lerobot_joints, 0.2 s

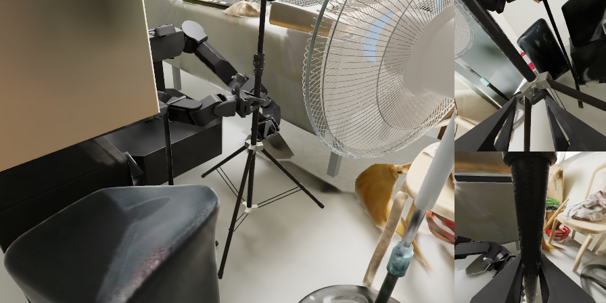R joints -76 9 37 -30 -57 59 25, 676 -3 -132, 34 94 -8, 94 -34 -1, 20. L joints 55 -15 -38 47 -6 -40 28, 653 38 -317, 46 -89 -4, -75 -36 -56, 48. Camera 1402 -814 394, -61 55 -56, 67 74 0
{"right_j1.pos": -76.2, "right_j2.pos": 9.0, "right_j3.pos": 37.4, "right_j4.pos": -30.2, "right_j5.pos": -56.8, "right_j6.pos": 58.8, "right_j7.pos": 24.9, "right_grip.pos": 20, "left_j1.pos": 55.0, "left_j2.pos": -15.1, "left_j3.pos": -37.6, "left_j4.pos": 47.5, "left_j5.pos": -6.5, "left_j6.pos": -40.3, "left_j7.pos": 28.2, "left_grip.pos": 48}

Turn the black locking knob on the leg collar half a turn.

{"right_j1.pos": -76.2, "right_j2.pos": 8.9, "right_j3.pos": 37.4, "right_j4.pos": -31.0, "right_j5.pos": -56.8, "right_j6.pos": 57.8, "right_j7.pos": 25.3, "right_grip.pos": 0, "left_j1.pos": 52.7, "left_j2.pos": -13.7, "left_j3.pos": -27.9, "left_j4.pos": 45.4, "left_j5.pos": 13.5, "left_j6.pos": -52.8, "left_j7.pos": 10.6, "left_grip.pos": 50}
